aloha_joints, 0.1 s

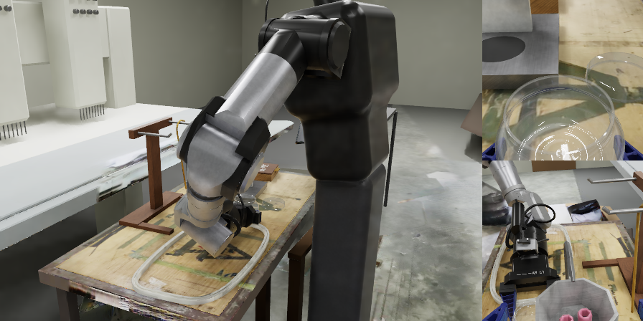R joints -78 -87 98 -99 -8 -65 -35, 304 -121 275, -10 98 -16, 100 10 -2, 83. L joints -11 57 -61 -90 -9 -41 60, 203 67 17, 19 -96 -21, -98 -19 0, 72. Camera -344 993 497, 49 -82 -30, -86 -52 0
[-0.195, 1.003, -1.073, -1.567, -0.158, -0.717, 1.042, 0.69, -1.357, -1.525, 1.718, -1.722, -0.145, -1.137, -0.607, 0.80]

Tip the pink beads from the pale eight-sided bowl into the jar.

[-0.195, 1.003, -1.073, -1.567, -0.158, -0.717, 1.042, 0.30, -1.347, -1.478, 1.722, -1.601, -0.113, -1.229, -0.614, 0.81]
